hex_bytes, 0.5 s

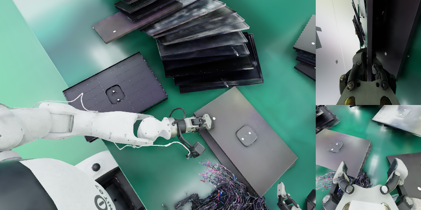R 438 727 -74, 50 56 66, 80 -1 -60, 120. L 204 827 178, 97 20 16, -18 97 -15, 3. Camera 908, 0 96 29, 100 0 0

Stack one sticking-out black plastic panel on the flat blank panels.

80080080080080080000080F90A7CF57B7B6806B3F
